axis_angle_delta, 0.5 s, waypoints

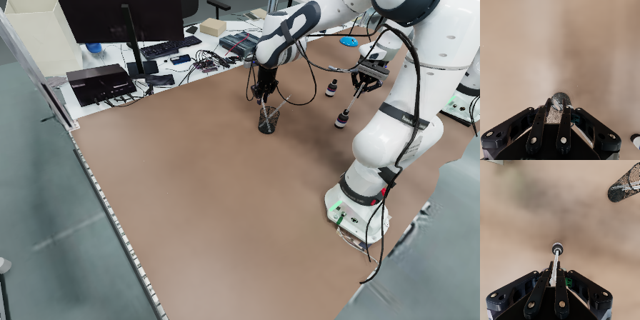R 274 144 192, 6 -1 -100, 96 28 5, 10. L 533 466 126, 0 1 -100, -8 -100 -1, 29. Camera -57 1143 755, 46 -46 -76, -63 -77 8

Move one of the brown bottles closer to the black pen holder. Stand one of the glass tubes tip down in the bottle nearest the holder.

right position: 0.0 0.1 -1.5; rotation: 0.92 -0.39 0.05 0.1; gripper: 0.0
left position: -0.1 0.0 0.1; rotation: -0.95 -0.17 -0.25 0.3; gripper: 2.8
